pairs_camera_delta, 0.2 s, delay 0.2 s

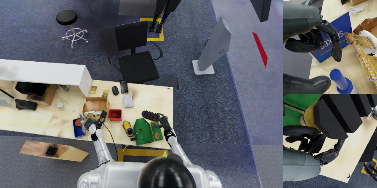R 112 197 1202, -91 -16 37, 33 -84 44, 56, tips 23 90 131, 2 166 142, -23 94 76, -48 99 82, -69 120 74. L -357 233 1258, 16 25 95, 82 50 -27, 32, tips 20 -64 80, 10 -140 139, -18 -101 65, -33 -120 76, -54 -128 64. Camera 1357, 2 -45 -89

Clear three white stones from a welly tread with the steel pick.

R: position x=+0 y=+20 z=+39 rotation rx=-1.7 ry=+0.8 rz=-0.4 grip=-51 thumb thumb_x=+0 thumb_y=-1 thumb_z=+0 index index_x=+0 index_y=+0 index_z=+0 ring ring_x=+0 ring_y=+0 ring_z=+0 | L: position x=+0 y=+0 z=+0 rotation rx=-0.1 ry=+0.0 rz=+0.1 grip=+8 thumb thumb_x=+0 thumb_y=+0 thumb_z=+0 index index_x=+0 index_y=+1 index_z=+0 middle middle_x=+0 middle_y=+0 middle_z=+0
